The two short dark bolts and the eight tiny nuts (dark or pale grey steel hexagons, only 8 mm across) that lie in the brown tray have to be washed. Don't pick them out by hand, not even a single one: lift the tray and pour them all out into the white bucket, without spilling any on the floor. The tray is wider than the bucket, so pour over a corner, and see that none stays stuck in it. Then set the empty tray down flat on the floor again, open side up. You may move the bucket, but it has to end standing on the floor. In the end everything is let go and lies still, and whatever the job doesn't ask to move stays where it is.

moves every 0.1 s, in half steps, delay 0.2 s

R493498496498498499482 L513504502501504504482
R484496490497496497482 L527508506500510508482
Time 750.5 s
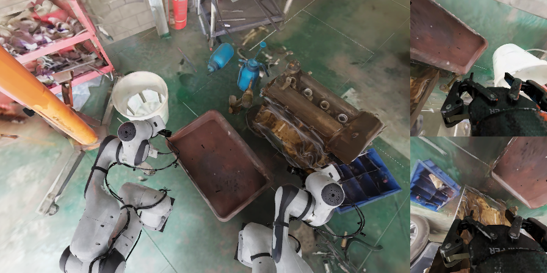C568 R613747307516589543405502531088e548702171 L441749362513589543406498533087e404703218

R458494478492490494485 L565520514501522518485
R436496468487488491494 L594528519501532525495
R412506458484484490500 L624538522501540531500
R403516457484484488500 L632542522500542534500
R392530456484482490500 L636546519498542534500
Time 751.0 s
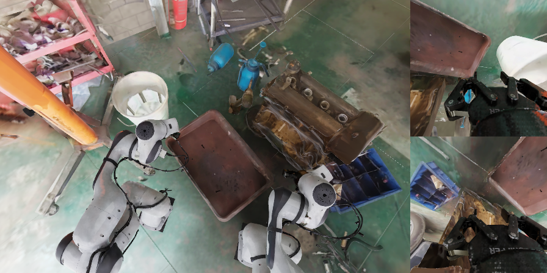C568 R603747302517591538403509523070e547708167 L456754364509590542415484551069e404696227

R386536458483482491500 L637548516497544532500
R385544460483484491500 L634548513497544530500
R383550461483484491500 L633552511497542530500
R381558461483482493500 L633554509495542533500
R379564460483482493500 L636556508494544533500
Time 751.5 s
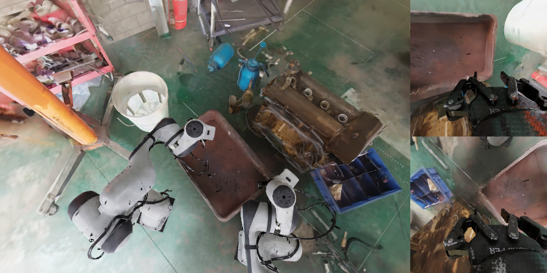C568 R575755291520594526402520505070e553720157 L491767367498592539451465580069e417680254

R378570462483482493500 L632558507491544532500
R378576462481482493500 L630556506489546533500
R381580466480482496500 L623558506489546533500
R382580469482482495500 L621558505487546533500
R389582471482480495500 L611560506487548531500
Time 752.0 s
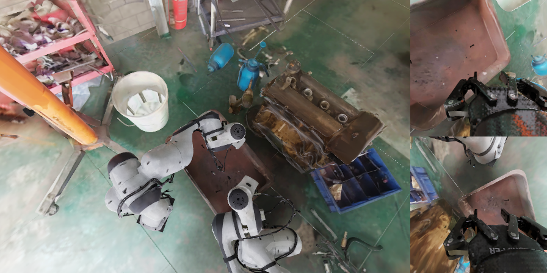C568 R544773280523596514405525483070e564717157 L525782368487593535499464593069e440678283

R395584472482480495500 L604560504485548532500
R411580475480480498500 L588556506482548531500
R418578477480480498500 L579554505483546532500
R436570482479480498500 L561550506482546531500
R445566485479480498500 L550548506480548529500
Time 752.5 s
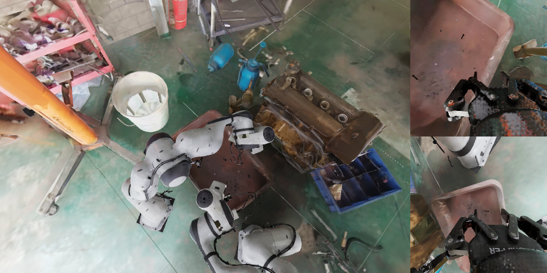C568 R520792273525597503410524463070e563700170 L549797368477592531544482588069e462690305

R466552492481482500500e458464567 L530538508479542525500
R481544493485484500500e467474556 L514530510482536522500
R495526497491490499500 L504518505488524516500
R497516497494494500500 L501512502493516511500
R501506502 L499504502497508505500
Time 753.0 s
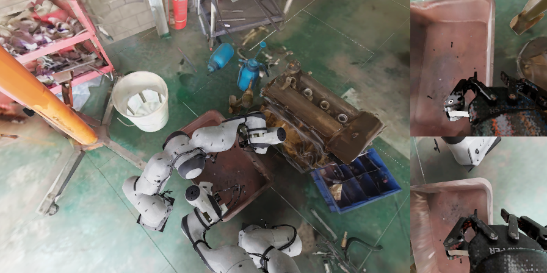C568 R509808269527596490419517444070e553687189 L559809369465590526577512562069e476706315

hold
hold
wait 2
R508520500 L494518508
R516538499 L488538516
R524570495 L476568524
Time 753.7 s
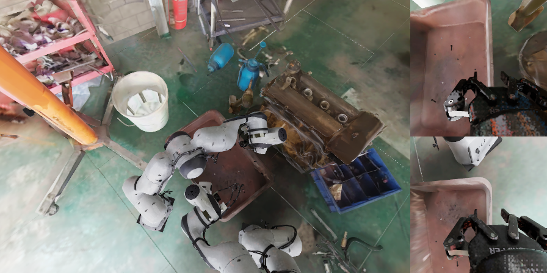C568 R509809269527596488420516442070e552686193 L559810370463589526580516558069e478708316

R523586493 L470582526
R517572493 L474564518
R511546496 L485538513
R502514499 L495510506
R502504499
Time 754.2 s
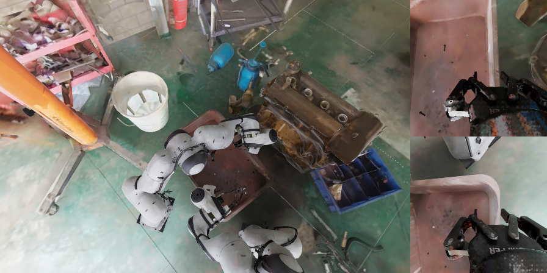C568 R514825267527596488420515442070e548683202 L553826374464589526580516558069e478711319

hold
hold
hold
R501500502500500500460 L500500500500498500460
R500500500500498500460 L500500500500498500460
R500500500500498500460 L500500500498500501460
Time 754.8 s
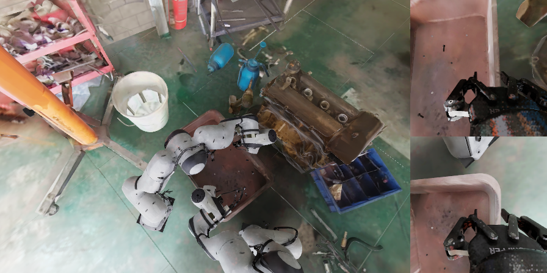C568 R514827267527596489420516442069e548682204 L553826375464589526580516558068e478712320

R500500500500500500460 L502500499498500501460
R500500500500500500460 L500500500500500500460
R500500500500500500462 L499498498500500500460
R500500500500500500472 L499498498500500500469
R500500500500500500481 L498498501500500500478
